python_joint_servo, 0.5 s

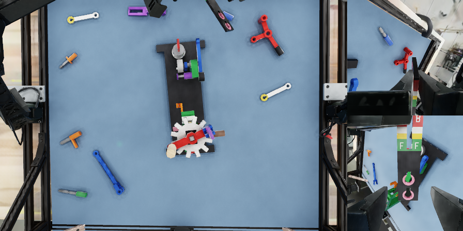R joints -52 117 113 -82 -45 10, 243 -121 227, -40 60 -70, 35 -60 -72, 49. L joints 35 123 110 -34 18 -88, 286 -38 191, 10 -72 -68, 40 -60 69, 5. Camera 4 2 697, -2 3 -100, 0 -100 -3
right.servo_j([-0.910, 2.037, 1.977, -1.425, -0.791, 0.178])
right.gripper.move(0.049)
left.servo_j([0.617, 2.152, 1.914, -0.599, 0.323, -1.538])
left.gripper.move(0.005)

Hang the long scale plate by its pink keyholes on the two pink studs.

right.servo_j([-0.610, 1.836, 1.850, -1.443, -0.481, 0.310])
right.gripper.move(0.050)
left.gripper.move(0.000)
